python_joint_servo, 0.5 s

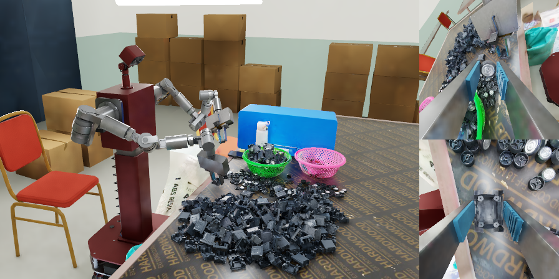R joints -23 96 52 -34 51 82 -49, 508 -46 44, 6 38 -92, 96 -26 -4, 40. L joints -129 -78 128 -115 -47 79 40, 483 101 204, 38 -71 -59, -86 -5 -50, 23. Camera 1034 -1616 863, -32 88 -34, 94 34 0
right.servo_j([-0.407, 1.677, 0.900, -0.589, 0.890, 1.433, -0.858])
right.gripper.move(0.040)
left.servo_j([-2.254, -1.362, 2.227, -2.007, -0.813, 1.382, 0.698])
left.gripper.move(0.023)

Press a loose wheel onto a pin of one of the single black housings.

right.servo_j([-0.474, 1.634, 0.903, -0.961, 0.771, 1.484, 0.412])
right.gripper.move(0.000)
left.servo_j([-2.258, -1.362, 2.223, -2.008, -0.814, 1.380, 0.699])
left.gripper.move(0.000)
